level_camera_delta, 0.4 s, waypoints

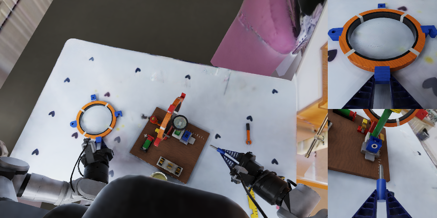R 230 827 146, -64 44 64, 42 -50 76, 15. L -280 902 206, -20 50 84, 97 0 23, 24. Camera 915, 0 93 37, 100 0 0

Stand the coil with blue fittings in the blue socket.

R500500500500500500485 L526415515490496489476
